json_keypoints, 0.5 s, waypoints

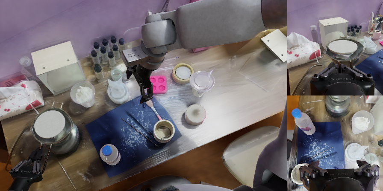R 429 -69 195, -2 30 -96, 100 6 0, 102. L 368 287 171, 76 -40 -52, -47 -89 0, 7. Camera 106 29 999, 34 -14 -93, -39 -92 0
{"right": {"points": [430.7, -104.4, 309.5, 368.1, -72.4, 194.8, 489.5, -65.3, 195.0]}, "left": {"points": [277.3, 334.5, 233.5, 361.9, 274.8, 171.3, 374.5, 298.9, 171.3]}}

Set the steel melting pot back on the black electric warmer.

{"right": {"points": [430.5, -104.3, 309.5, 368.0, -72.2, 194.7, 489.6, -65.3, 195.0]}, "left": {"points": [276.2, 337.0, 215.6, 362.3, 280.6, 153.1, 371.6, 298.3, 153.2]}}
